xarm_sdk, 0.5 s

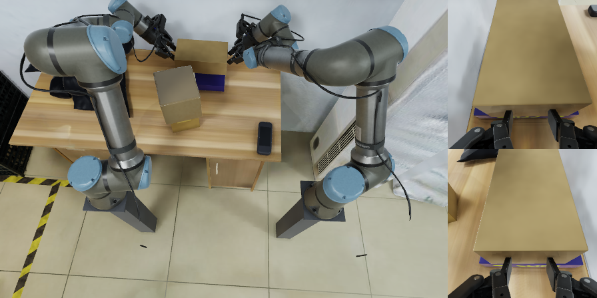R 624 -37 124, 2 64 -77, 100 -4 0, 51. L 632 218 124, -2 -64 -77, -100 2 1, 50. Camera -306 -23 1065, 44 0 -90, 4 -100 2
right.set_servo_cartesian([623.6, -36.7, 123.6, -179.9, -39.8, 87.7])
right.set_gripper_position(493)
left.set_servo_cartesian([632.0, 218.4, 124.3, 179.5, -39.7, -91.0])
left.set_gripper_position(486)

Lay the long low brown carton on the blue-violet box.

right.set_servo_cartesian([627.7, -35.8, 106.5, -180.0, -40.1, 88.0])
right.set_gripper_position(490)
left.set_servo_cartesian([636.1, 214.3, 107.3, 179.6, -40.0, -91.1])
left.set_gripper_position(489)
